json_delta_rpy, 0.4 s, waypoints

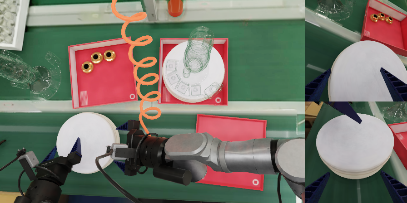R 251 205 60, 3 82 -57, 100 -4 1, 103. L 250 371 81, 76 3 -65, 31 -89 33, 102. Camera 306 7 852, 12 10 -99, 2 -99 -10

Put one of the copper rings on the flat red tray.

{"right": {"position": {"x": 0.1, "y": -2.0, "z": 0.2}, "rotation": {"roll": -0.1, "pitch": -0.1, "yaw": -0.1}}, "left": {"position": {"x": 0.6, "y": 1.0, "z": 1.9}, "rotation": {"roll": 0.3, "pitch": -0.3, "yaw": 0.0}, "grip": 1.00}}
